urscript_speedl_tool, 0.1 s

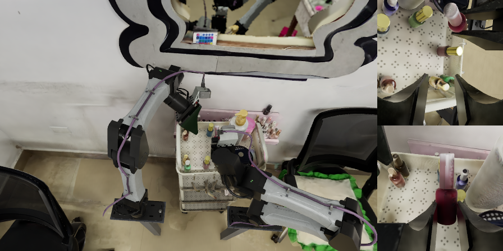R 126 717 378, -9 27 96, 99 -3 10, 25. L 40 690 422, 75 61 -26, 11 -51 -85, 34. Camera 1016, 2 85 53, 100 -2 0

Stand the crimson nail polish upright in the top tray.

speedl(in_tool([0.000, 0.000, 0.000, 0.00, 0.00, 0.00]), a=5) # right
rq_move(215) # right
speedl(in_tool([0.047, 0.002, 0.035, -0.23, 0.29, -0.27]), a=5) # left
rq_move(156) # left
